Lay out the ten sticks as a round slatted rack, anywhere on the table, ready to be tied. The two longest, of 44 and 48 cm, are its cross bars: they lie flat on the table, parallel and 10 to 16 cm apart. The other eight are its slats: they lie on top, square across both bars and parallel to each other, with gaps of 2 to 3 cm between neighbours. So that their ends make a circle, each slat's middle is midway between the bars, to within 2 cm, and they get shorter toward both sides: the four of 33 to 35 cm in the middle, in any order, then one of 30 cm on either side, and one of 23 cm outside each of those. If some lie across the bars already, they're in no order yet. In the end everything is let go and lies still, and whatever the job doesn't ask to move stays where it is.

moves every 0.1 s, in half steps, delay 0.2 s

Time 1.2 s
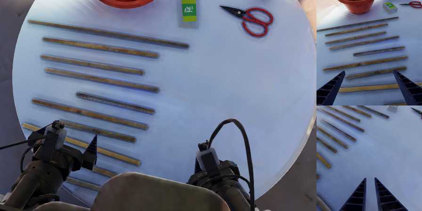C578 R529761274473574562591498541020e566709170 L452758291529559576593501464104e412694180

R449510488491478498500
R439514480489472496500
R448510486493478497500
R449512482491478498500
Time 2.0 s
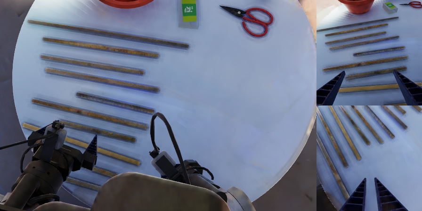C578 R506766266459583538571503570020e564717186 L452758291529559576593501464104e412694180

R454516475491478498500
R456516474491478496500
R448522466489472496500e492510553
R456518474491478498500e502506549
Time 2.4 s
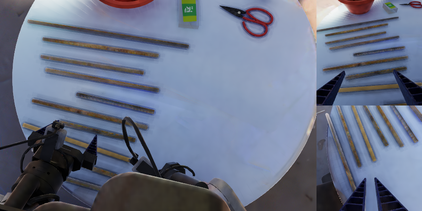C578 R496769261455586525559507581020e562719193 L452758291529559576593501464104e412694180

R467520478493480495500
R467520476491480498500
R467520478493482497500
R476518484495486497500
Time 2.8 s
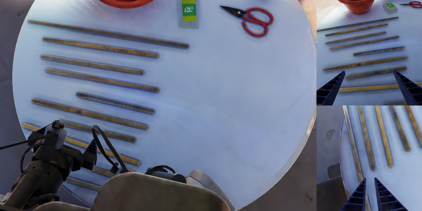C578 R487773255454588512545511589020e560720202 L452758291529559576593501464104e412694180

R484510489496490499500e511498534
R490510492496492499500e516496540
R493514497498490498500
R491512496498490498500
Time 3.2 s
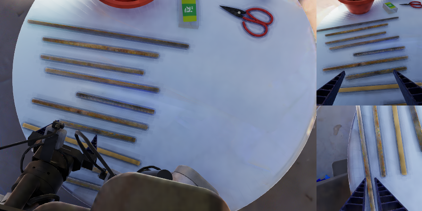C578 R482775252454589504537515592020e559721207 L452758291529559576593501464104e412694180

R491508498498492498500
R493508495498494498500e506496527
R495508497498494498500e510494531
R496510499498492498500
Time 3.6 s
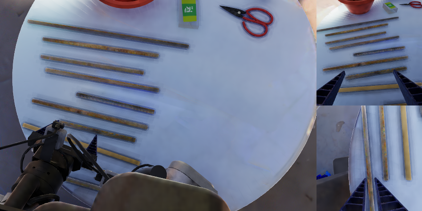C578 R480777251454589500531516594020e559721212 L452758291529559576593501464104e412694180

R494508499498494498500
R496504499
hold
hold
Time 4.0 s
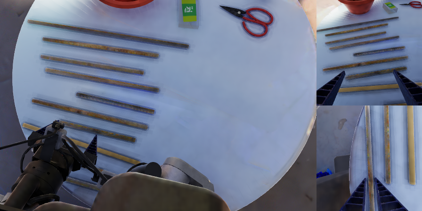C578 R479779250455589497528518594020e560720216 L452758291529559576593501464104e412694180

hold
R500506500
R500510500
R500510500
R500510500
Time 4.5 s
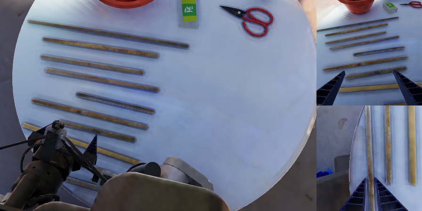C578 R479780250455589496527518595020e559720216 L452758291529559576593501464104e412694180

R500508500e513496514
R502510498e515494515
R502510500
R500512498
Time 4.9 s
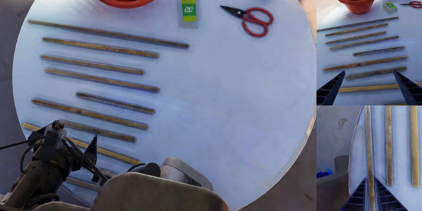C578 R479781250455589496528518594020e560720217 L452758291529559576593501464104e412694180

R500510500
R500510498
R500510498
R499512496e510496510
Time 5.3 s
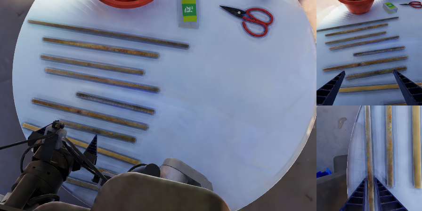C578 R479783250455589496527518595020e561719218 L452758291529559576593501464104e412694180

R500508498e511494512
R502506502
R500506500
R500506500
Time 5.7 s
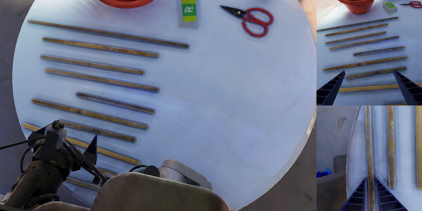C578 R479785249455589496527518595020e562719219 L452758291529559576593501464104e412694180

R500504500
R500504500
R500500500
hold
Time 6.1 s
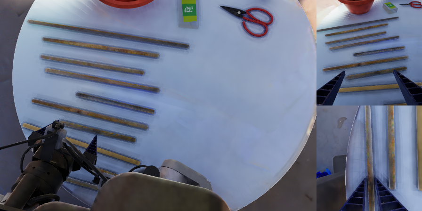C578 R479786250455589496527518595020e562719219 L452758291529559576593501464104e412694180

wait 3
R500502500
R500502500500500500481
R500502500500500500481
R498500500500500500490
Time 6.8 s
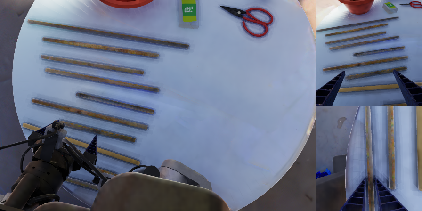C578 R479786250455589496527518595015e562719219 L452758291529559576593501464104e412694180

R498500500500500500490
R500500500500500500490
R500462500
R500424500
R495442507
R495480507
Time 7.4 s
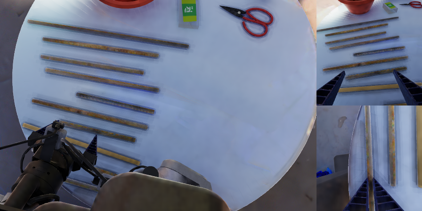C578 R479782249456590496528518594011e562719219 L452758291529559576593501464104e412694180

hold
hold
R518498517500508502490
R535498530502514502490
R551502539502520500490
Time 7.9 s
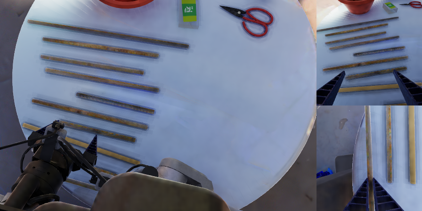C578 R479777250455589497528518594011e563718220 L452758291529559576593501464104e412694180

R553500542502524500490
R546500536500522500490
R544498534500522500490
R551498541502528500490
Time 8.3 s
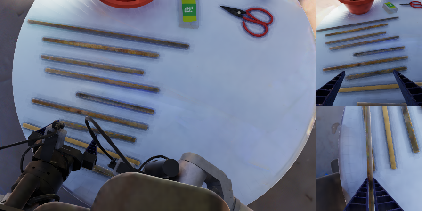C578 R489777258455589504541516590011e569717218 L452758291529559576593501464104e412694180

R546500536502524500490
R546500534502524500490
R551500541502528500490
R546502536502524500490
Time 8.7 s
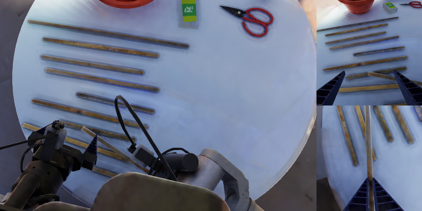C578 R499777265457590512556516581011e573716215 L452758291529559576593501464104e412694180

R546502536502524498490
R555502540502528498490
R548502535502522498490
R548504535502524498490
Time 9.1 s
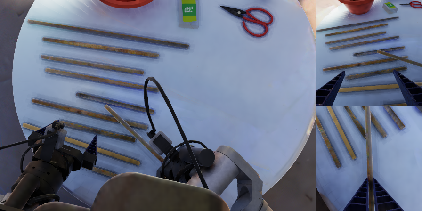C578 R508777273461590521571514569011e576715212 L452758291529559576593501464104e412694180

R553504542502532500490
R543504530500524500490
R540504529500524498490
R550504537502532498490
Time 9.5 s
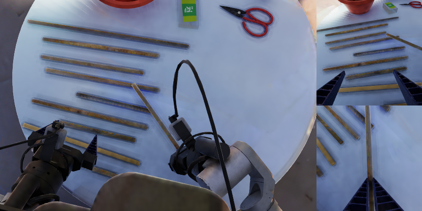C578 R518777281467590529583513555011e577715210 L452758291529559576593501464104e412694180

R553506538502538498490
R548506535500538498490
R541506531500536498490
R540506529499536496490
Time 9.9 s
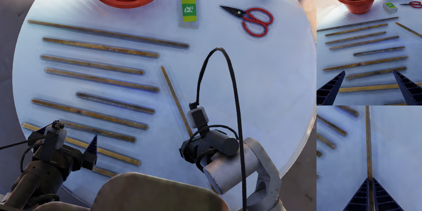C578 R528778288476590536593511534011e576715210 L452758291529559576593501464104e412694180

R533506522500536498490
R531506520502536498490e467514497
R526508515500536498490e463514499
R518508511498538498490
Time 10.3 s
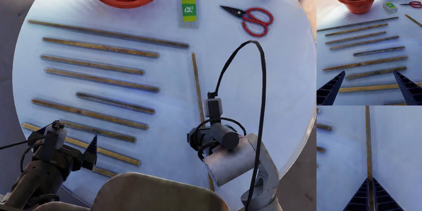C578 R536778294488590542599509508011e571717210 L452758291529559576593501464104e412694180

R514508507500534498490
R509506506500528498490
R506516501498514498490e504498509
R502520500e518494511
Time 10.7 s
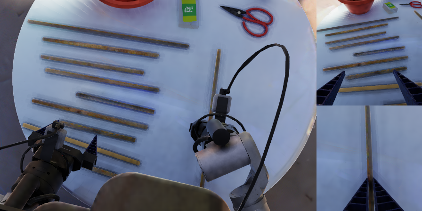C578 R540780297500590543598508482011e564719210 L452758291529559576593501464104e412694180

R502518500
R498514500
R500512500
R500512500
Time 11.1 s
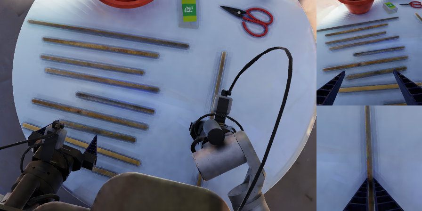C578 R540783297502591542597507478011e565719212 L452758291529559576593501464104e412694180

R500512500e513496505
R500512498e516494507
R500508502500500500514
R498504500500500500511
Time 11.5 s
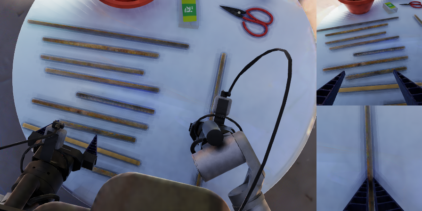C578 R540785297502591542597508478011e566719212 L452758291529559576593501464104e412694180

R498502500500500500508
hold
hold
hold
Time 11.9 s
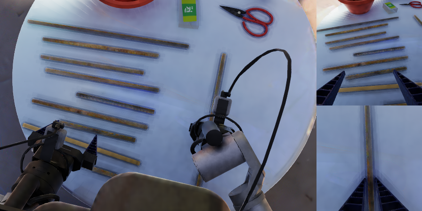C578 R540786297503591542597507478021e567719212 L452758291529559576593501464104e412694180

R500476500 L500500500500500500460
R502450500 L500500500500500500460
R516440517506500499500 L504502518498510509460
R526444529509500496500 L507502535495518517460
R538446529509500494500 L511496553500522518461
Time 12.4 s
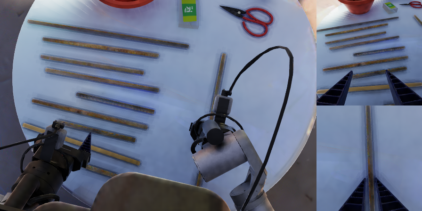C578 R540780297503591542597508478021e568718213 L452758292529560575593501463065e411695181

R542446526509500496500 L511498555500520518476
R546448523509500496500 L508502551498518519491
R551452512509500496500 L511500553497518517500e467532588
R558454503509502496500 L511502553497520517500e466526595
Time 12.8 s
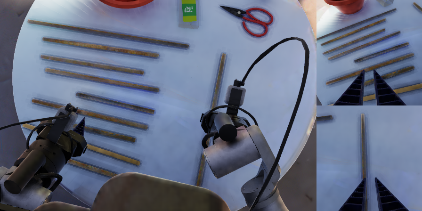C578 R548770302505588548597506479021e572716214 L454759301531566569586512450020e405703195

R558458494507502496500 L512504551499520516500
R555466481507500496540 L510506551497520517500
R556472466507500496540 L510508551495520517500
R553476461507500496540 L510504551497518517500
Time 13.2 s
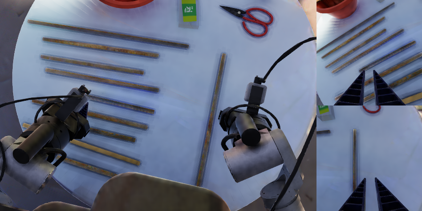C578 R559760303507584554598505479028e579713211 L456760311532571563576521438020e400709213

R548478454507500496540 L512506549497518517500
R541486443507502496537 L512508549498520519500
R539490441507502496521 L510508549497518517500
R534492438507500496507 L510510549497518517500
